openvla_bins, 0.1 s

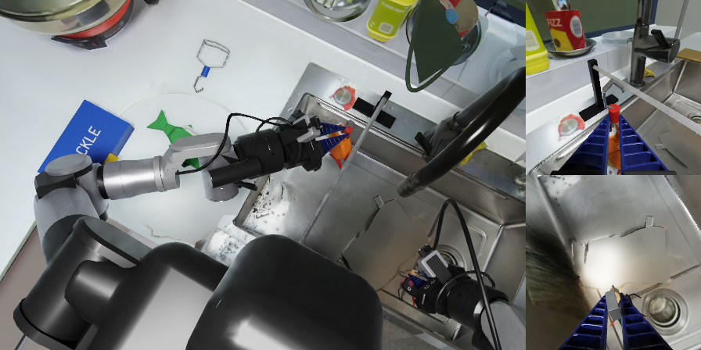R 343 224 1035, -35 -17 92, 79 -58 20, 17. L 168 -90 958, 92 -27 27, 32 93 -18, 14. Camera 1203, 0 -19 -98

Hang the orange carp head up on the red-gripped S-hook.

128 128 128 128 128 128 0 128 127 127 129 128 128 0
